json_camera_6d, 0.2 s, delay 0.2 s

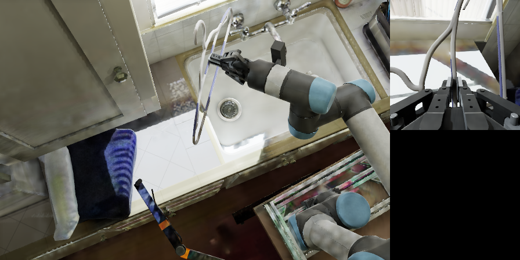R 56 -181 944, -83 -38 42, 26 41 88, 7. Camera 1440, 0 -24 -97
{"arm": {"position": [0.056, -0.181, 0.944], "rotation": [0.500, -0.832, 0.242, 0.257, 0.409, 0.875], "gripper": 0.007}}

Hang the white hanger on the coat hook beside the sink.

{"arm": {"position": [0.032, -0.217, 0.826], "rotation": [0.156, -0.957, 0.244, 0.024, 0.251, 0.968], "gripper": 0.000}}
